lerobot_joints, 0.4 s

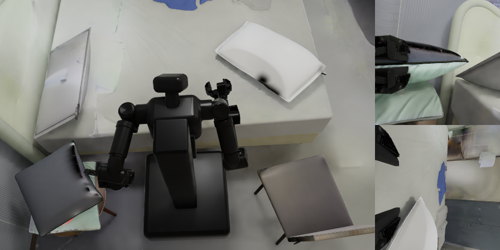R joints 44 -10 -7 -150 -11 24 4, 381 -234 215, 96 13 -24, 14 -99 2, 82. L joints 81 13 6 -111 0 14 80, -142 553 112, 23 97 -4, 15 -7 -99, 13. Camera -817 -131 1953, 46 4 -89, -3 -100 -6
{"right_j1.pos": 43.9, "right_j2.pos": -9.9, "right_j3.pos": -7.5, "right_j4.pos": -149.6, "right_j5.pos": -10.7, "right_j6.pos": 24.1, "right_j7.pos": 3.6, "right_grip.pos": 100, "left_j1.pos": 80.9, "left_j2.pos": 12.5, "left_j3.pos": 6.4, "left_j4.pos": -111.4, "left_j5.pos": -0.1, "left_j6.pos": 14.5, "left_j7.pos": 80.5, "left_grip.pos": 16}

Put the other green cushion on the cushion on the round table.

{"right_j1.pos": 43.9, "right_j2.pos": -9.9, "right_j3.pos": -7.5, "right_j4.pos": -149.6, "right_j5.pos": -10.7, "right_j6.pos": 24.1, "right_j7.pos": 3.6, "right_grip.pos": 100, "left_j1.pos": 80.9, "left_j2.pos": 12.5, "left_j3.pos": 6.3, "left_j4.pos": -111.4, "left_j5.pos": -0.1, "left_j6.pos": 14.5, "left_j7.pos": 80.5, "left_grip.pos": 55}
